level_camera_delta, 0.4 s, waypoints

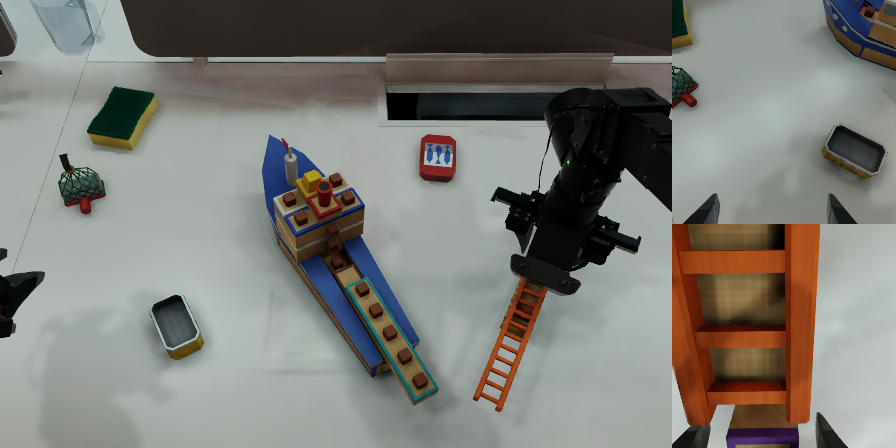R 270 672 422, 0 100 0, -89 0 47, 52. L -320 533 317, 40 64 66, 86 0 -51, 51. Camera 719, 0 82 57, 100 0 0

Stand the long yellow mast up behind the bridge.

R499506502501499500500 L500500500500500500501
